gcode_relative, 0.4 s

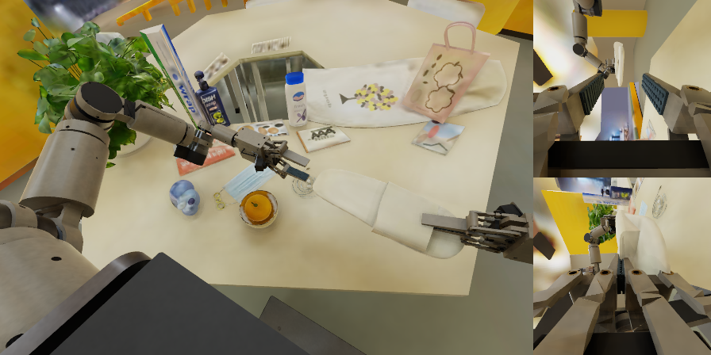R 459 -77 214, -14 97 -18, 3 -17 -98, 0. L 488 177 190, -8 -100 -2, 0 2 -100, 50. Base. Head 32 58. Camera 210 29 624, 42 41 -81, 50 -85 -17

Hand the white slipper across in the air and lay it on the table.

T2 G91 G1 X-3.2 Y-57.1 Z2.6 A0.1 B0.1 C0.2 S49.9
M100 (base) 0.0 0.0 0.1
